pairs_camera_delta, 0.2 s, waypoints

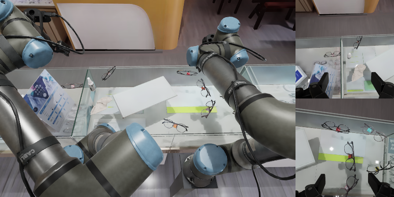R 327 -158 957, 4 40 92, 99 -15 2, 88. L -380 -186 732, 0 10 100, 100 1 0, 88. Camera 916, 0 -57 -82

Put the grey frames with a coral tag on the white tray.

R: position x=+29 y=+54 z=+95 rotation rx=-7.9 ry=-1.9 rz=-1.0
